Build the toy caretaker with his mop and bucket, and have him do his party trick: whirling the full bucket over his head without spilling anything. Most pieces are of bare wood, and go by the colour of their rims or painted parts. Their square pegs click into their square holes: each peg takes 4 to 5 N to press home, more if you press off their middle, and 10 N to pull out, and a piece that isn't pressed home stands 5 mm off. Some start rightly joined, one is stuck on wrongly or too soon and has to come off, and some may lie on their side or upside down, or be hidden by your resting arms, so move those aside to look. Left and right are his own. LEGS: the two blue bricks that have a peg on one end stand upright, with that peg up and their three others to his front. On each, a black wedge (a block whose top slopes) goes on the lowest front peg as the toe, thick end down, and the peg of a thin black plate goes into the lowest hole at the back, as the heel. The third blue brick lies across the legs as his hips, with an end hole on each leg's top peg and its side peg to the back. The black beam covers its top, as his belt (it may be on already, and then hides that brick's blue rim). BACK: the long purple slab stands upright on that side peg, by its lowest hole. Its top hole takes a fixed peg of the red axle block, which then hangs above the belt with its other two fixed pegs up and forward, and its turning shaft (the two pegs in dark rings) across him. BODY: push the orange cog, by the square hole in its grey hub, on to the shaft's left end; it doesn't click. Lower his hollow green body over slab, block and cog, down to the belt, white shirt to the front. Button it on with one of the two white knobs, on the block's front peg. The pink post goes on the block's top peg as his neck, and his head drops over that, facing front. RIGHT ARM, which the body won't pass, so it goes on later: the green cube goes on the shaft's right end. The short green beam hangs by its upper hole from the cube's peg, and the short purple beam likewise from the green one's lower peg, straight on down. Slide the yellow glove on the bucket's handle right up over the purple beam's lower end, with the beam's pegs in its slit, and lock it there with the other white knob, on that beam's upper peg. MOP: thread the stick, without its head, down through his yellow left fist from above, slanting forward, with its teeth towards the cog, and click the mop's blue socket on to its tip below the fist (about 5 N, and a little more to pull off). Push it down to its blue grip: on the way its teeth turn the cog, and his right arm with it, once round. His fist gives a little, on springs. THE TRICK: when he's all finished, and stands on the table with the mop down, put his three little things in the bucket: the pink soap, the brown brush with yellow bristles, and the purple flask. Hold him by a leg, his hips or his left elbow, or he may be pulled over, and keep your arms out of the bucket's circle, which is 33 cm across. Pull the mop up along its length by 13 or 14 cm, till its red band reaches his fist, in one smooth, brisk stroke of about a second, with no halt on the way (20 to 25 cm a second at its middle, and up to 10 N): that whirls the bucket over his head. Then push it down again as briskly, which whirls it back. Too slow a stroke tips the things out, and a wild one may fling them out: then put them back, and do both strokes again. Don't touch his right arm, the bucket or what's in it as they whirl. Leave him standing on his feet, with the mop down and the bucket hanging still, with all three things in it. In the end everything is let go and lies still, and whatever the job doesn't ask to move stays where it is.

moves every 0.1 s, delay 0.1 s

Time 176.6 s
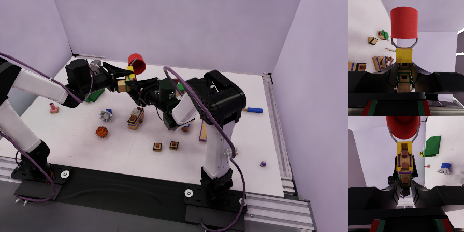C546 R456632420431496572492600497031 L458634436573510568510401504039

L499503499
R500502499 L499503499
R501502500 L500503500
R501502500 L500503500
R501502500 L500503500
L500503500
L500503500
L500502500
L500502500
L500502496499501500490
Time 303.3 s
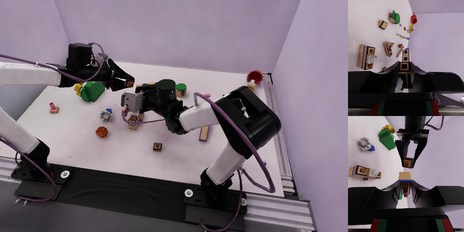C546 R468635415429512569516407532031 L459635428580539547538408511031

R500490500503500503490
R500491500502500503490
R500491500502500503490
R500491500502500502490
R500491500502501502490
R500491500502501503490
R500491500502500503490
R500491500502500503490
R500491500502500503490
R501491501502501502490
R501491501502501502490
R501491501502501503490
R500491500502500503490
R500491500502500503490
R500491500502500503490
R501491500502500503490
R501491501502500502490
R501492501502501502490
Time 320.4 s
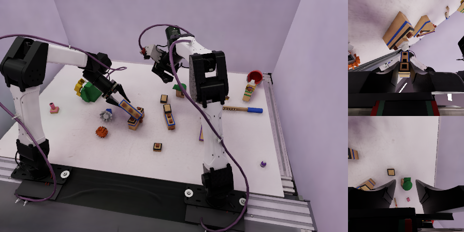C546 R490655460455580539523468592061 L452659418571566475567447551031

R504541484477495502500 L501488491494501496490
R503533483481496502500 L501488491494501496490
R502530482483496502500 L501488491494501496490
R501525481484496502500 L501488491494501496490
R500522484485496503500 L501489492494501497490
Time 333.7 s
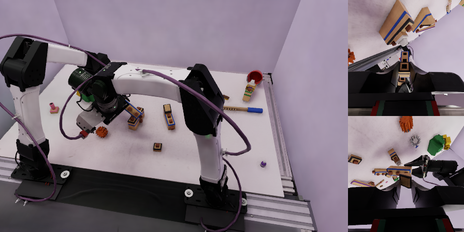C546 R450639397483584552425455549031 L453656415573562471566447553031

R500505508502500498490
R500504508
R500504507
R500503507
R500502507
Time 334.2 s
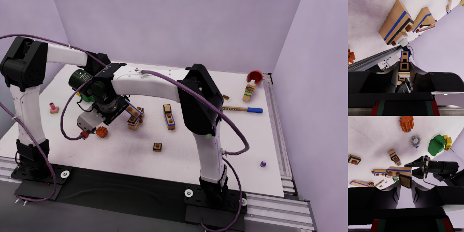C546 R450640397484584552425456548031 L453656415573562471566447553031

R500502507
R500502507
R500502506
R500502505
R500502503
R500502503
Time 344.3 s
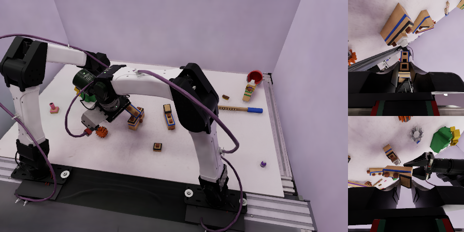C546 R451643404488582556425456549031 L452656417573562472565447554031

R523499506502505494490 L496503495
R523499506502505494490 L496503495
R523499506502505494490 L496503495
R523499506502505494490 L496503495
R523499506502505494490 L496503495
R524500508501500498490 L497501494
R525502510501495501490 L497500492
R522503511500490505490 L498499492498502500490
R519504511499488507490 L499498492498502500490
R516505511499489505490 L498498492498503499490
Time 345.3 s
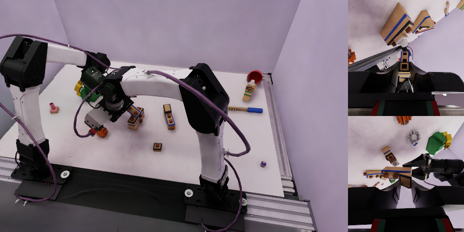C546 R452643405474581553424449541031 L452656417573562472565448555030

R514505510500491504490 L499497492499503499490
R512506509500493503490 L499497492499503499490
R511506509501494503490 L499496493498503498490
R507506508501496502490 L501495492498502498490
R504506507501498501490 L502493492498502497490
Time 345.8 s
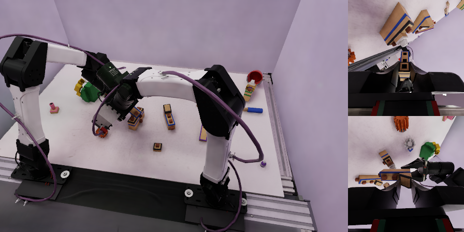C546 R452644405461579546424443532031 L452656416573562472565448555030

R503507507 L503490490496502496490
R503509508501500500490 L505487488495503495490
R502509508 L505485487495503495490
R503510510501501499490 L506483485494503494490
R505511511501502498490 L506481483492503494490
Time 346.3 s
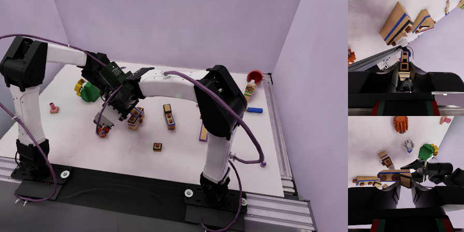C546 R451644406458579545424442531031 L452656416573562472565447554031

R506512512502503498490 L507479481491503493490
R507513514502504497490 L507477479490503493490
R507513514502504497490 L507477479490503492490
R507513514502504497490 L507477479490503492490
R507513514502504497490 L507477479490503492490
R507513514502504497490 L507477479490503492490
R507513513502504497490 L507477479490503492490
R507513513502505497490 L507477479490503492490
R507512513502504497490 L507478479490503493490
R507512513502504497490 L507478479490503493490
R507512513502504497490 L507477479490503493490
R506509509502503498490 L505483485492502495490
R504506506501502498490 L503488490495502496490
R503503504501501499490 L502493495497501498490
R502501502500501500490 L500497498499501499490
R501500500 L500499500500500500490
R500499499500500500490 L499501502501500501490
R499498498500499501490 L498503505502500501490
R499497497 L498505507503499502490
R498496495499498501490 L497507509504499502490
R497495494 L496509511505499503490
R496494493499497502490 L496511513506498504490
R496494493499497502490 L496511513506498504490
R496494493499497502490 L496511513506498504490
R496494493499497502490 L496510513506498504490
R496494493499497502490 L496510513506498504490
R497494494 L496510512506499504490
R497494494 L495510512505498504490
R497494494 L495510512505498504490
R497494495 L496510512505498504490
R497494495 L496510512505499504490
R497494495 L496510512505499504490
R497494495 L496510512505498504490
R497494495 L496510513506498503490
R497495495 L496510513506498503490
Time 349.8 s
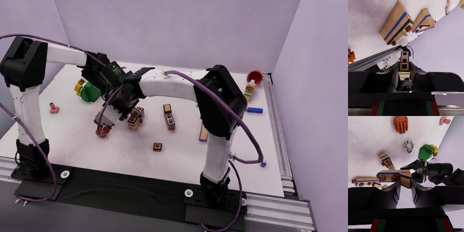C546 R451644406457579544424442530031 L452656416573562471565447554031

R498495496 L496510513506498503490
R498495496 L496510513506499503490
R497495496 L496511513506499503490
R497496497 L497511514507499503490
R497496497 L497511514507499503490
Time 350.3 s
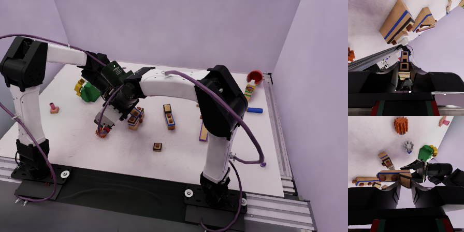C546 R451644405457579543424442530031 L452656415573561471566448555031

R498496498 L497511514507499503490
R498496497 L496511514507498503490
R498496497 L496511514507498503490
R497496497 L497511514507498503490
R497496497 L497511514507499503490
R498496497 L497511514507499503490
R498496498 L496511514507498503490
R499498499500500501490 L498505508503499502490
R501500500500500500490 L499500500500500500490
L499500501500500500520
L499500503501500500520
L499501504502500500517
L499503506504500500500
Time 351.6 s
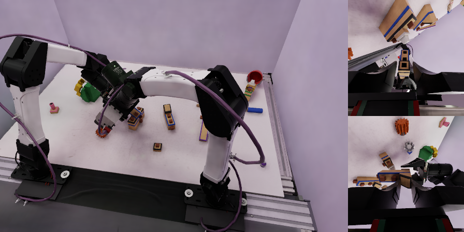C546 R452644405457580542424443530031 L452655414573560468565450557050

R500499502 L499504508505500501500
R500499502 L499505508506500501500
L499505509506500501500
L492500512506500501500
L485494516506500501500
L474485520506500501500
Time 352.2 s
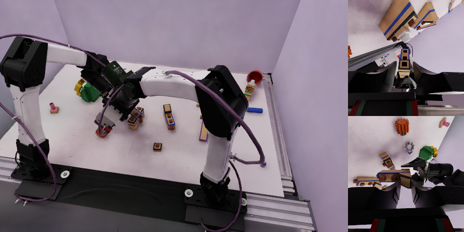C546 R452644405457580542424443530031 L452654413573559466566451557050

L466478525507500501500
L464480524507499501500
R502502500498505502490 L461481520505500502500
R504504499495510503490 L461484516503502502500
R506506499493513504490 L461484516503502503500
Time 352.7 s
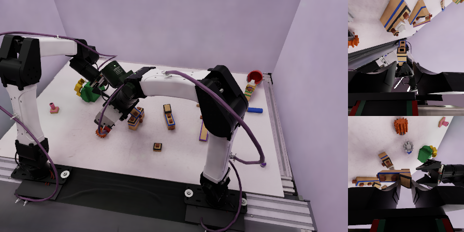C546 R451644405456579543425442531031 L442642419575559470563447557050

R508508498491518505490 L470493513503502503500
R510509498489522506490 L479503507502502504500
R511511497487525506490 L487510503502503505500
R511512496486527506490 L490512506503502505500
R510512496486527506490 L491513508504502505500
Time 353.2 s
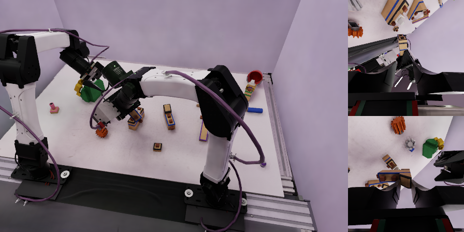C546 R454645404459580544439440552031 L436637420576557469563447557050

R509512496487528507490 L491514510504501505500
R509514495487528506490 L491514510504501505500
R509515494487528506490 L491514510505501505500
R507514494487528506490 L492514510505501505500
R507513494488528506490 L492514511505501505500
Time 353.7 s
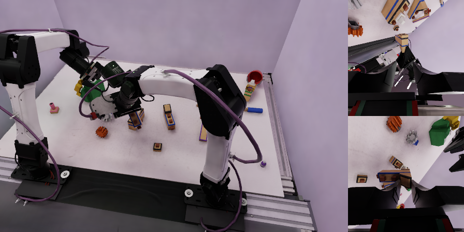C546 R458648403465582545464444574031 L436637420576557469563447557050

R506512493488529506490 L491514511505501505500
R506512493489529506490 L491514511505501505500
R506511493489529506490 L492514511505501505500
R506512492489529506490 L492514511505501505500
R505511491490529506490 L492514511505501505500
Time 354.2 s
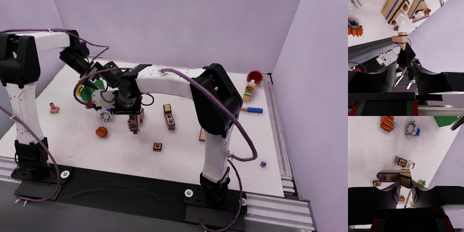C546 R460650402470584546491450586031 L436637420576557469563447557050

R505511491490529506490 L492514511505501505500
R504511492491529506490 L492514511505501505500
R503510492491529506490 L492513510504501504500
R502510492492529506490 L493511508504501503500
R502510492492529505490 L494507506504500502500
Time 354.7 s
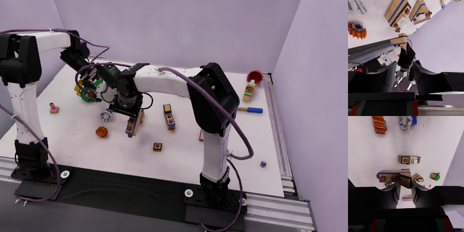C546 R462652400476585546524459588031 L435639421574559469565448556050

R502510492493530505490 L496504504503500501500
R501510492493530505490 L497503504503500501500
R501511492494530506490 L498502503503500501500
R500511493495530506490 L498502503
R499513494495529506490 L498502503
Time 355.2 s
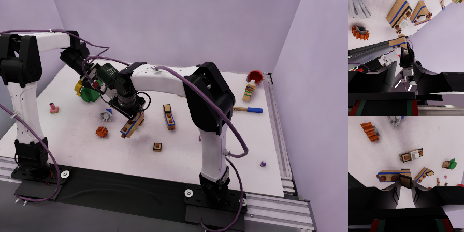C546 R462654398483587547557470576031 L434640422574560469566448555050

R498515495495529505490 L498502503
R498518496496522503490 L498502503
R499519497498516500490 L498502503
R500518497499510499490 L499501502
R501519497499506498490
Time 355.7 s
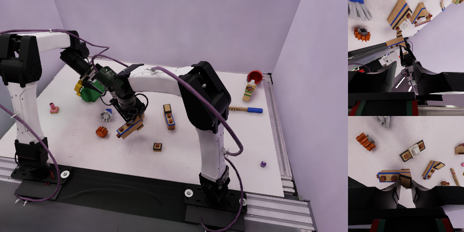C546 R462657398487587547576478562031 L434641422573561470566448554050

R501521497499504497490
R502523496499503496490
R502523497499503496490
R502523497499503495490
R502521497499503495490
